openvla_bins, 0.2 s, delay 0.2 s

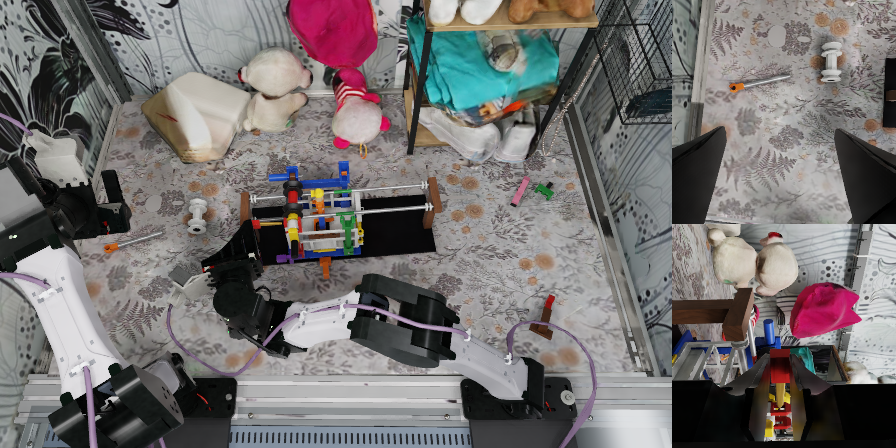R -169 10 914, -28 -84 47, -3 -48 -88, 15. L -404 -19 839, -5 -35 93, 99 -10 2, 89. Camera 963, -3 -49 -87

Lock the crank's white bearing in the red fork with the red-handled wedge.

131 129 129 128 128 128 0 128 128 128 128 128 128 254
